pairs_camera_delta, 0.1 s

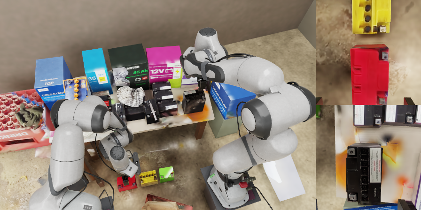R 206 -112 1334, 1 53 85, -20 -83 52, 88. L -188 408 1491, 1 53 85, 22 83 -52, 88. Camera 1669, 0 -53 -85

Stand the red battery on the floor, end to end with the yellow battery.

R: position x=+0 y=+0 z=+0 | L: position x=-5 y=-28 z=-59 rotation rx=+0.1 ry=+0.2 rz=+0.9 grip=-1
